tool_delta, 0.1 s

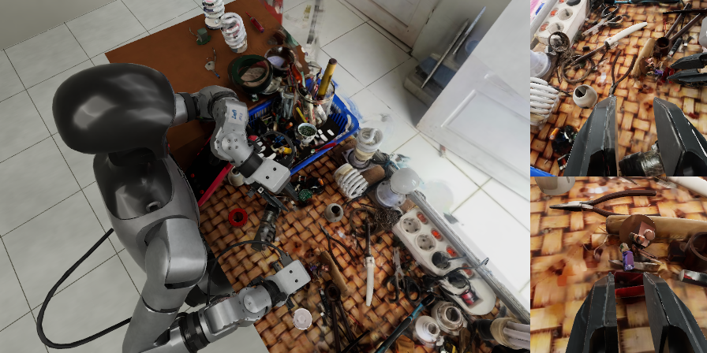R 88 743 104, 70 56 44, 52 1 -85, 19. L 49 602 223, 68 57 -46, -63 14 -76, 25. Camera 778, 0 91 42, 100 0 0

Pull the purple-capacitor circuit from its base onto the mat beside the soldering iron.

R503499500500501499499 L500500500500500500501
